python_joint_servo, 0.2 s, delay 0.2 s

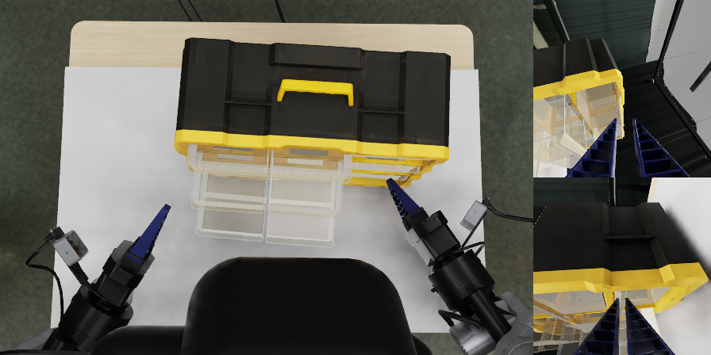R joints 0 -39 48 -57 -25 -60 7, 302 -222 99, 88 47 -10, -8 -6 -99, 10. L joints 14 52 -55 -99 36 -67 28, 233 145 283, 83 -49 28, -31 2 95, 22. Camera 134 -5 1233, 16 0 -99, 0 -100 0
right.servo_j([0.001, -0.687, 0.836, -0.989, -0.441, -1.052, 0.120])
right.gripper.move(0.010)
left.servo_j([0.249, 0.900, -0.961, -1.722, 0.627, -1.164, 0.487])
left.gripper.move(0.022)

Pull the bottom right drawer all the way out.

right.servo_j([0.140, -0.693, 0.834, -1.046, -0.427, -1.123, 0.046])
right.gripper.move(0.000)
